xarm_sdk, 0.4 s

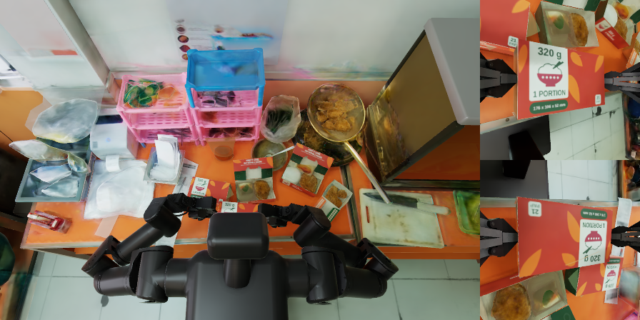R 246 -106 100, 10 53 -84, 99 -8 7, 0. L 264 106 102, -2 -59 -81, -100 8 -4, 0. Camera -33 -9 1300, 42 0 -91, 1 -100 0
right.set_servo_cartesian([246.3, -105.6, 99.8, 175.4, -32.7, 87.8])
right.set_gripper_position(0)
left.set_servo_cartesian([264.3, 105.9, 101.7, -177.4, -36.0, -95.9])
left.set_gripper_position(0)

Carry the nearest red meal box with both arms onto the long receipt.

right.set_servo_cartesian([246.9, -72.6, 102.2, 175.0, -33.2, 90.0])
left.set_servo_cartesian([258.5, 130.0, 102.5, -177.2, -36.5, -95.4])
